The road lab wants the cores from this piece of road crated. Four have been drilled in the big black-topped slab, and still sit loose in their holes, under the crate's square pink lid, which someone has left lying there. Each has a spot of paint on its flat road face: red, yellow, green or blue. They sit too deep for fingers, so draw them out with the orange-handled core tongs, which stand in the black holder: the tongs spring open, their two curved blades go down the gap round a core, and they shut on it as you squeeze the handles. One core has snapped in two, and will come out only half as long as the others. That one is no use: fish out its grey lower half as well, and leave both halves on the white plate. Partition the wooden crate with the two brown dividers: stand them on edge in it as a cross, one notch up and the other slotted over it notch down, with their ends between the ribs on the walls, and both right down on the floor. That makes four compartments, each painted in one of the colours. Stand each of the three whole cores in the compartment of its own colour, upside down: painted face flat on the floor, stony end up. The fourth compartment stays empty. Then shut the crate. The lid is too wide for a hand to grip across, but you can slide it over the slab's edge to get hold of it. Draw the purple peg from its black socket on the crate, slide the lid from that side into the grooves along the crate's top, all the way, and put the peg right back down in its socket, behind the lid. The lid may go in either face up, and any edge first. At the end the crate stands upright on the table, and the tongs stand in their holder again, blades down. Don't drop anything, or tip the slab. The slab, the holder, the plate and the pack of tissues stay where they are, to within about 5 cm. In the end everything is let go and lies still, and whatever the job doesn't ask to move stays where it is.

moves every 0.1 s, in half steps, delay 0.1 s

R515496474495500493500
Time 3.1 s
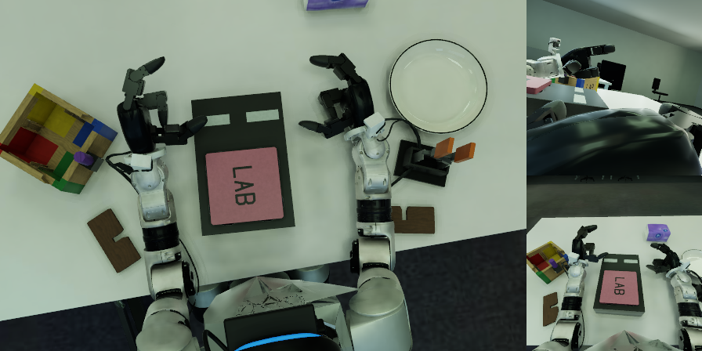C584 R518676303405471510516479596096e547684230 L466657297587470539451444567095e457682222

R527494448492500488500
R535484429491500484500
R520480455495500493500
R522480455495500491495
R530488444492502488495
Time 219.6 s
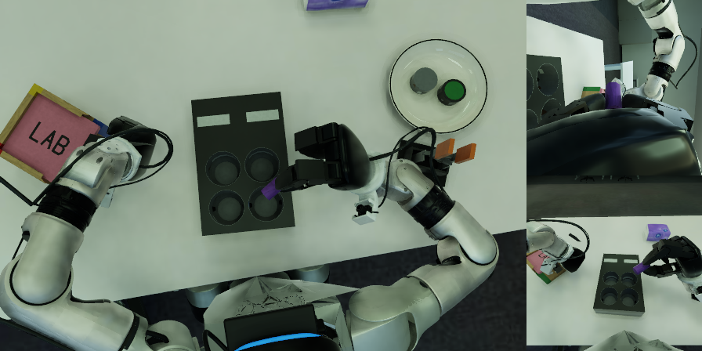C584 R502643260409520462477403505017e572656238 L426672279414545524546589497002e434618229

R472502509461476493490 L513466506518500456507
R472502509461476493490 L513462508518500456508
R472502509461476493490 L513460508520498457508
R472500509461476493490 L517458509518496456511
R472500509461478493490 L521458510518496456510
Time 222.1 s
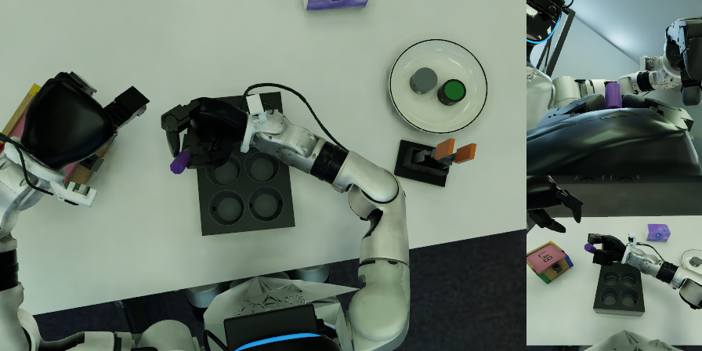C584 R469644268468438428419478554017e539657258 L454632279532592523578460548035e427618212

R500492500 L545484463479492458505
R498490498 L539492462478494464505
R498490498 L532496469482498473505
R498490498 L525498472485498479505
R498492498 L519500475489500484505
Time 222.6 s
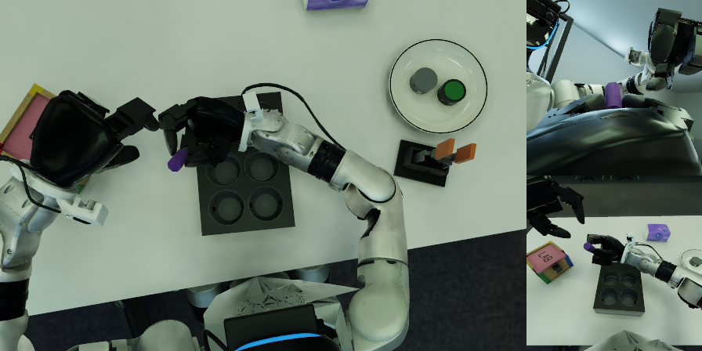C584 R469644268468438428419479554017e538657258 L459631272550586514565453559036e425619206

R500494498 L516500476490500486505
L516498480494500487505
L516496480494500489505
L513498482494502489505
L513498482494502489505
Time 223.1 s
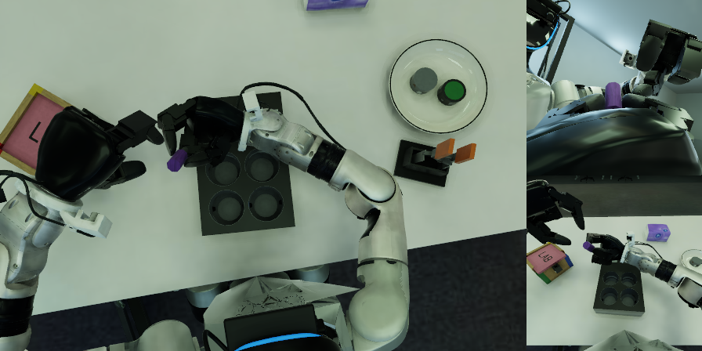C584 R469643268469439428419478554017e538657258 L461633268556583509560453565036e425621202

L511498486496502489505
L510496490497502491505
L509494495499502494505
L509494497501502496505
L509492497501502496505
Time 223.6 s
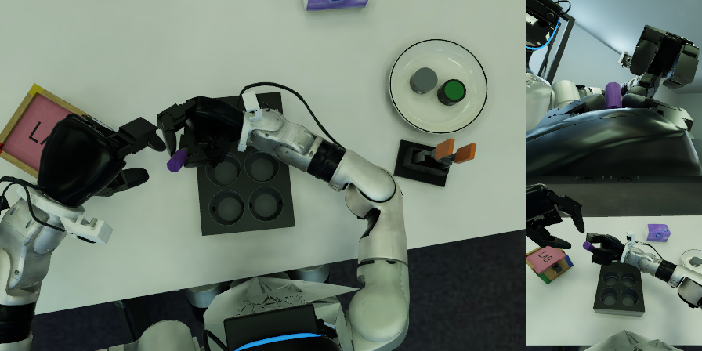C584 R469643268469439427419478554017e538657258 L461633266558581507558453566036e424622201

L509492497501502496505
L507492497503502496505
L504494499502502498505
L502496498502502500505
L502498500500500500505
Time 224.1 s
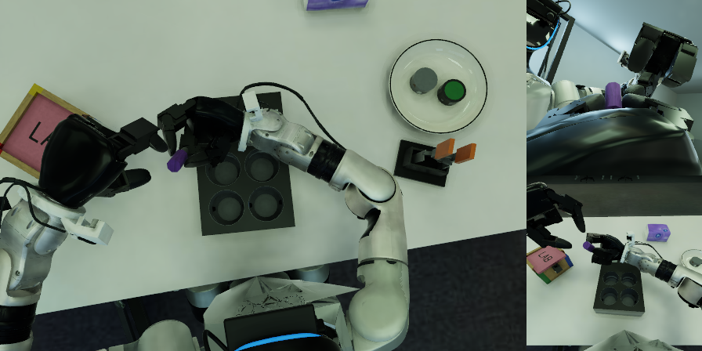C584 R469643268469439427419478554017e538657258 L462632266559580507558451566036e424622201

L500500500500500500505
L500500500500500500505
L500500500500500500505
L500500500500500500505
L508510501500500500505
L516520501498502500505
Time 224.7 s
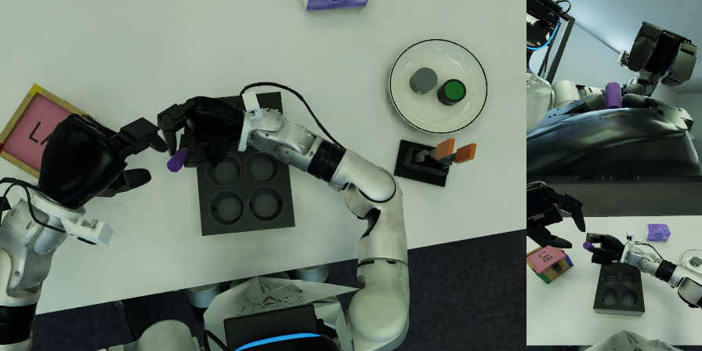C584 R469643268469439427419478554017e538657258 L462632266560580507558451565036e424622201

L512518500498500500505
L510522502498500502505
L510522502498498502505
L510522502498498502505
L506516501498500502505
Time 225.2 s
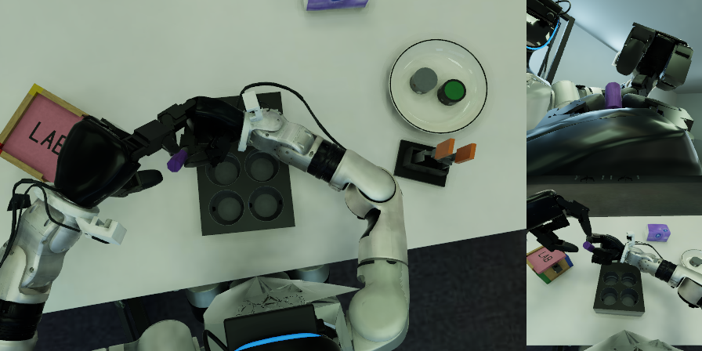C584 R469643268469439427419478554017e538657258 L465635266561579506558451565036e424622201

L506516503498500502505
L506518503498500502505
L508520501498500502505
L508520501498498502505
L506516501500498502505
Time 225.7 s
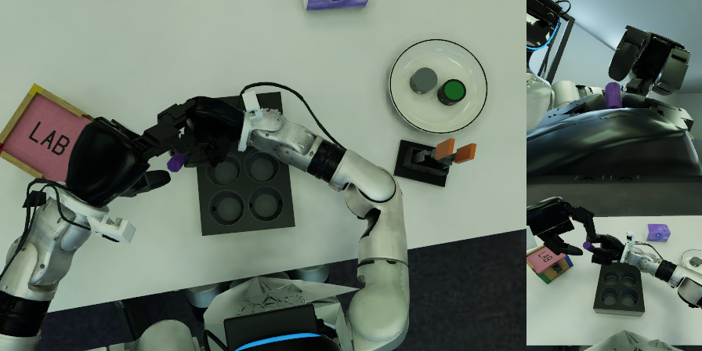C584 R469643268469439427419478554017e538657258 L468638266561579506558451565036e424621202

L502510500500498502470
L498508500500500502470
L498508500498500502479
L498504502500500502492
L498506502500500502493
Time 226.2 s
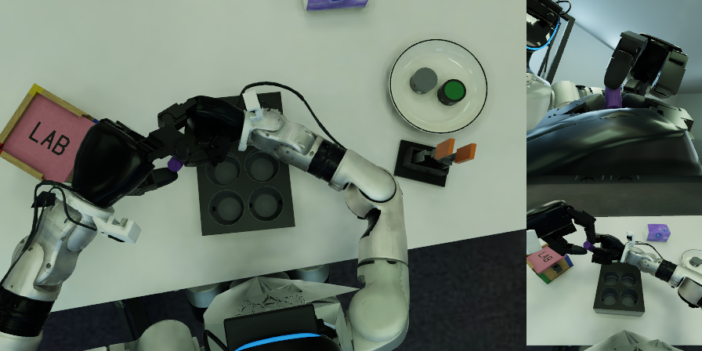C584 R469643268469439427419478554017e538657258 L468639266561579506558451565018e424621202

L498504502500500502493
L498504500
L498504500
hold
hold
R498500500500498502520
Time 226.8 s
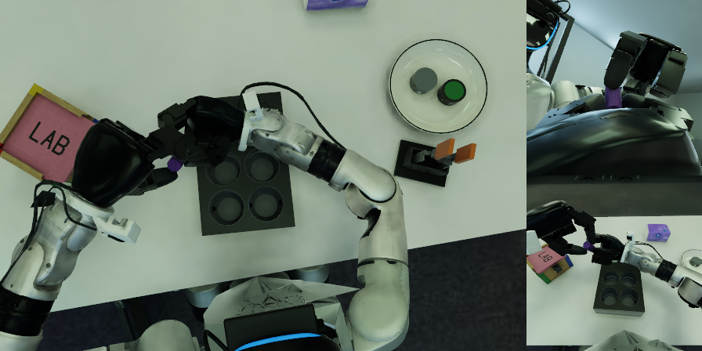C584 R469643268468439428419478554017e538657258 L468639266561579506558451565017e424621202

R498500500500500502520
R500500500500500500514
R502500502500502500511 L502496500
R502500502500502500508 L502496500
R502500502500502500507 L502496500
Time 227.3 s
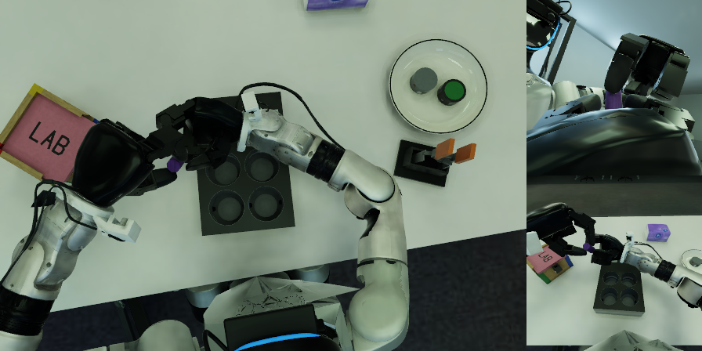C584 R468643268470438427418478553026e538657258 L468640266560580505558452566017e424621202

R500502502500500500506 L502496500
R500502502500500500505
R507514517500500500505
R513526531500500500505
R515534541498502498505
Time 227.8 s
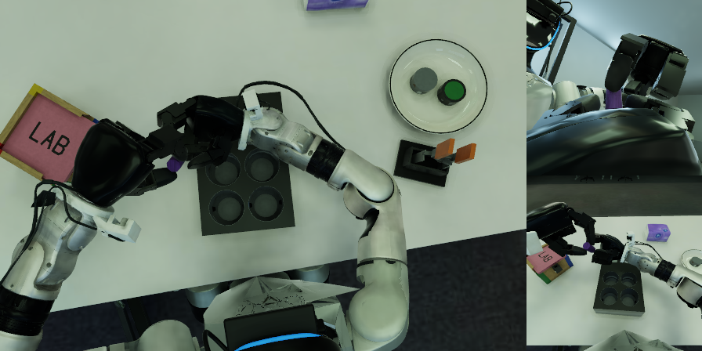C584 R469644270470438427418477553027e537657258 L468640266560580506558452566017e424622202

R517536544500502498505
R511526530500502498505 L473488503490490498490
R505514515500502498505 L446478509480480497490
R502502502502500498505 L446476509480480497490
R500502498502498498505 L437490511478476496490
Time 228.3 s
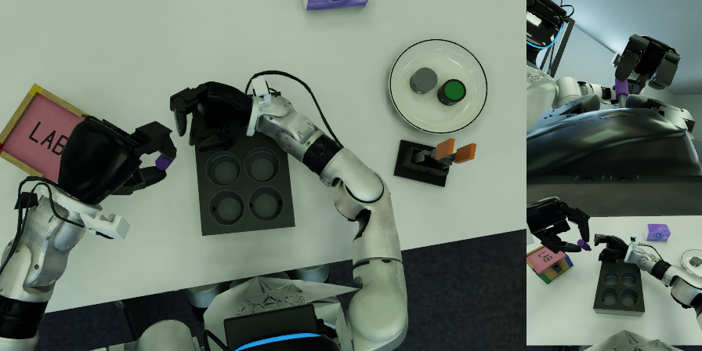C584 R472649276469438428419478555028e534658257 L462637267560580504553457573017e424622201

R500502498500498498505 L429500510474474496490
R500500500500500500505 L441502510480478497490
L442516508478480496490
L437532509476478496490
L442534508478480496490
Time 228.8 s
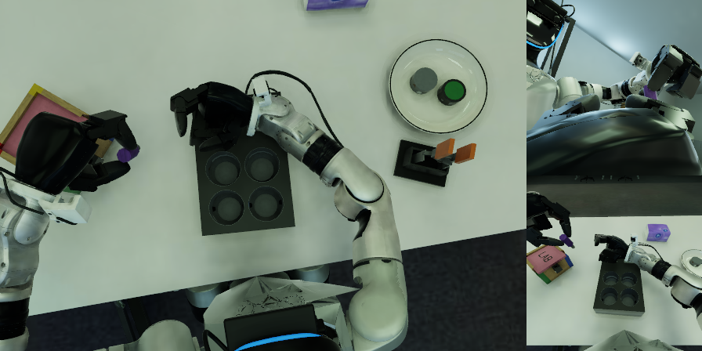C584 R472649276469438428419478554028e534658257 L448639269560580501539470587017e424622201

L444538506480480497490
L442544508478480496490
L444546508478480496490
L442546508478478496490
L438548507478478496490
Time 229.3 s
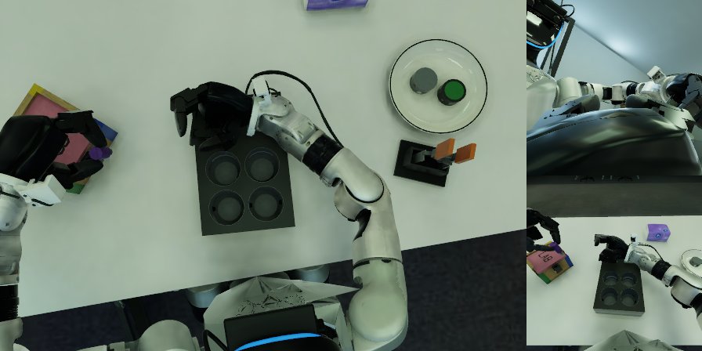C584 R472649276469438428419478554028e534658257 L436649271562579498524484596017e424622204

L442544508480480499490
L448538507484482497490
L457532505486484498490
L465526502488486498490
L471520501492490499490
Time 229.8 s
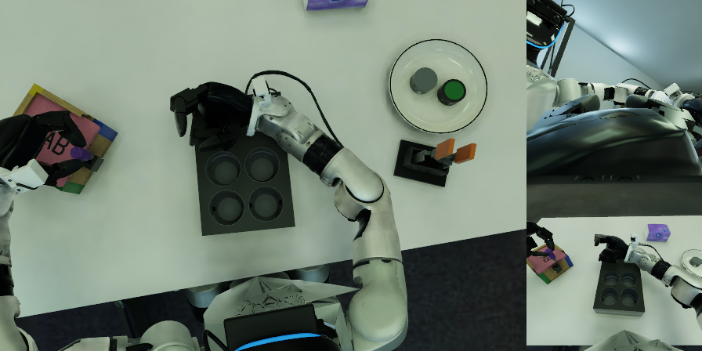C584 R472649276469438428419478554028e534658257 L426658273563578495512497599017e424623209

L480514501494494497490
L486514500496496497490
L488512500
L490514500498496500490
L490514500498494500490
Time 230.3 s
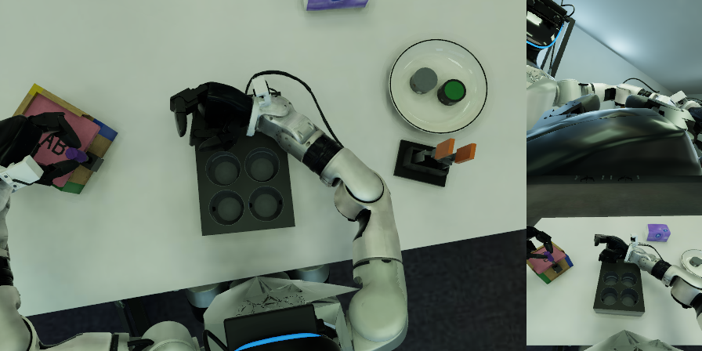C584 R472649276469438428419478554028e534658257 L423661273563577494509500600017e424624212

L490514500498494498490
L488516500496494497490
L490510500
L492502499
L494500497
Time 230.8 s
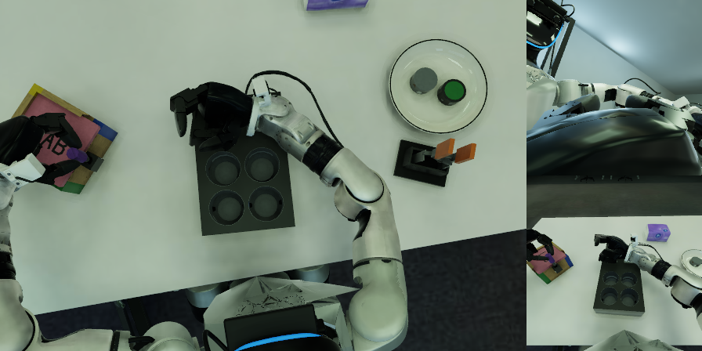C584 R472649276469438428419478554028e534658257 L423664274564577494508502600017e424625213

L494500497
L494500497
L494500497
L496500499
hold
hold
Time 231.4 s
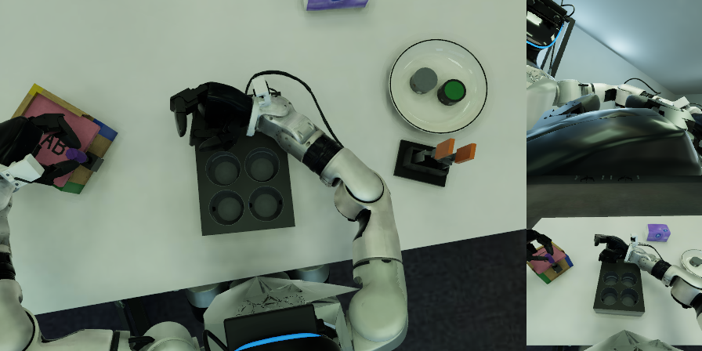C584 R472649276469438428419478554028e534658257 L422664273564577494507502600017e424625213

hold
hold
L500506500
L500510500501500496490
L500508500
hold
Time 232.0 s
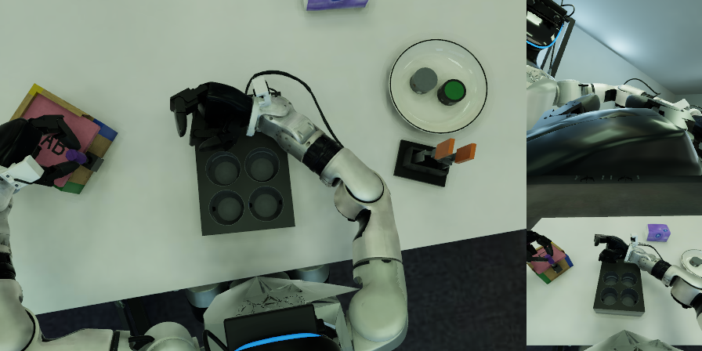C584 R472649276469438428419478554028e534658257 L422665273565575495506502600017e424625213

L502504502
L502510500
L502514500
L502516500
L502518500
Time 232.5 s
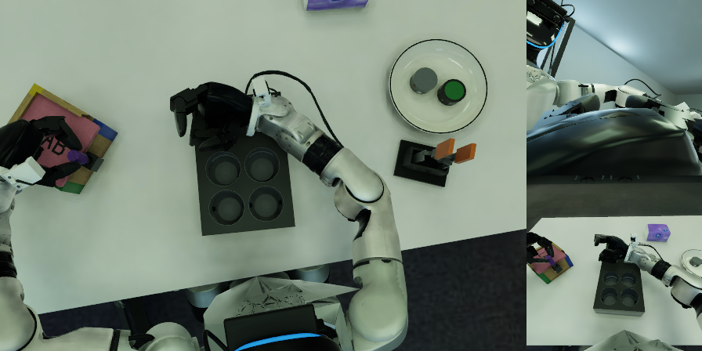C584 R472649276469438428419478554028e534658257 L422667273566575495507501600017e424626214

L500518500
L500514500
L500514500
L500516500
L500516500
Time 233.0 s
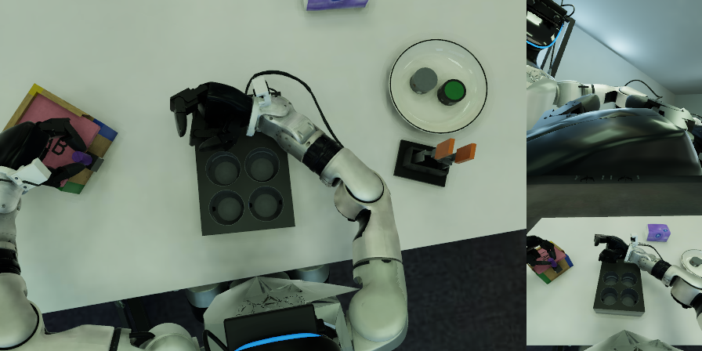C584 R472649276469438428419478554028e534658257 L422671273566575495507501600017e424627215

L500510500
L498504500
L500504500
L500506500
L500506500
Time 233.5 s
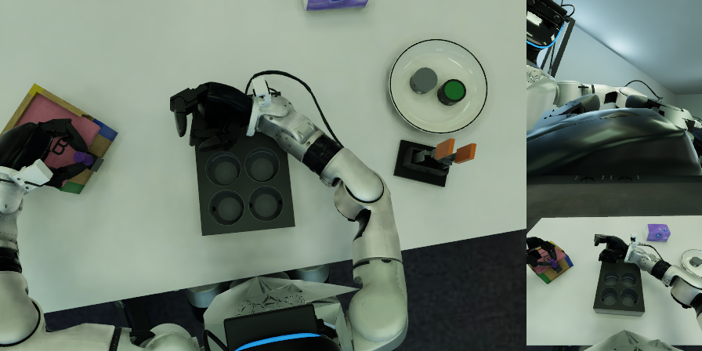C584 R472649276469438428419478554028e534658257 L422671273566575495507500600017e424628215

L500504500
L500504500
L498504498
L498504498
L500504498
L500504498
L500504498
L500504498
L500504498
R500480500500500500522 L500504498498500502528
R500460500500500500522 L498504498498500502528
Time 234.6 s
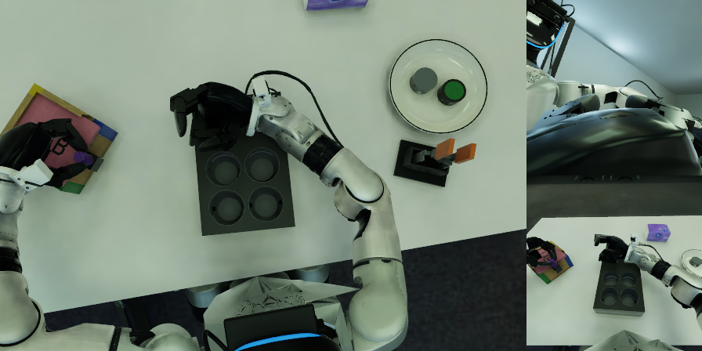C584 R472648276468438428419478554032e535657258 L422671274566575496507500600018e424628215

R500446498500500500521 L486488498498502500522
R502442500498500502515 L476464500502502500515
R502462500496500501511 L471450505506500499511
R502482502496500501508 L475452504506500499508
R503494505496500501507 L481456505507500497507
